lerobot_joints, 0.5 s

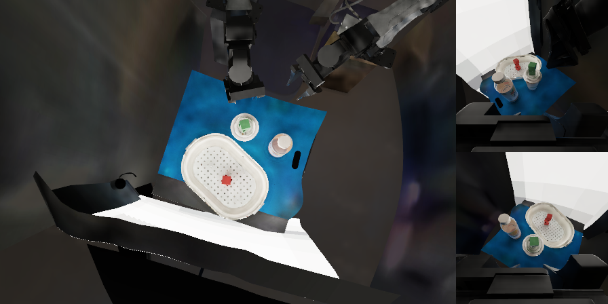R joints 21 91 94 -52 -7 -7, 363 -96 232, 57 35 -74, 51 -86 -1, 51. L joints -37 67 59 -26 0 0, 281 43 203, 67 -49 -55, -59 -81 0, 50. Camera 660 -36 1505, -10 -4 -99, -34 94 0
{"right_j1.pos": 20.7, "right_j2.pos": 90.9, "right_j3.pos": 94.1, "right_j4.pos": -51.5, "right_j5.pos": -7.2, "right_j6.pos": -7.2, "right_grip.pos": 69, "left_j1.pos": -36.9, "left_j2.pos": 67.5, "left_j3.pos": 59.5, "left_j4.pos": -25.5, "left_j5.pos": -0.5, "left_j6.pos": 0.0, "left_grip.pos": 68}

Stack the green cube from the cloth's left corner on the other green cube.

{"done": true}
